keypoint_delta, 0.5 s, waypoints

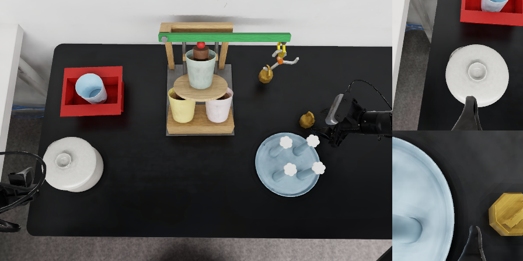R 351 808 265, -51 82 27, 49 1 87, 56. L -321 532 74, -5 83 55, 100 0 10, 57. Camera 859, 0 96 28, 100 0 0

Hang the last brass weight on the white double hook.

R480533513501502497504500506 L500500500505500501496500500
